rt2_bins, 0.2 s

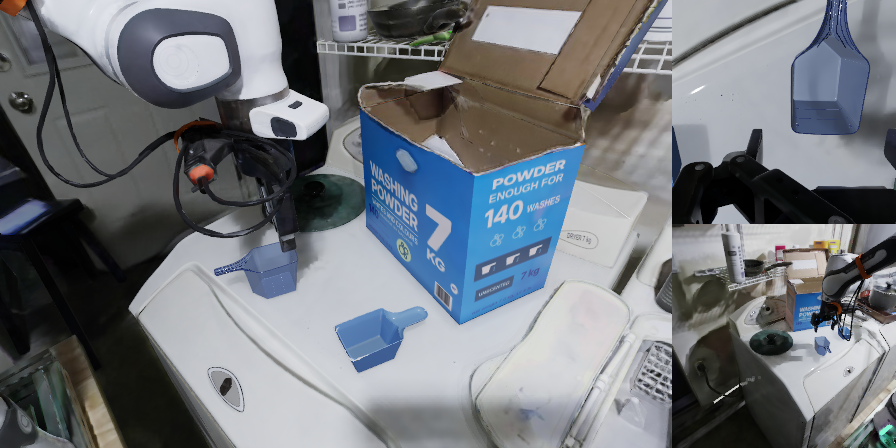R 431 -37 111, 1 1 -100, 37 93 2, 88. Camera 197 -455 441, 52 64 -57, 73 -68 -9

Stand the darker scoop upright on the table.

0 128 133 128 128 128 128 0
